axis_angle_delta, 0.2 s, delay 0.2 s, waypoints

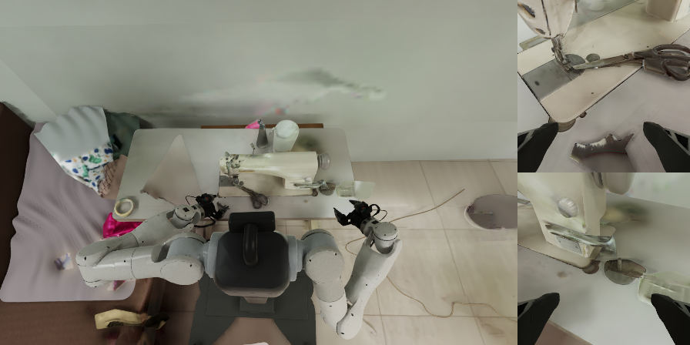R 260 -391 130, 75 35 -57, 42 -91 -1, 82. L 324 161 56, 54 -52 -66, -69 -72 0, 78. Camera -167 -18 1246, 48 -1 -88, -2 -100 -1

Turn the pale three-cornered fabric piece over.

left position: 0.4 1.5 0.3; rotation: 0.54 -0.22 -0.82 14.8; gripper: 7.8
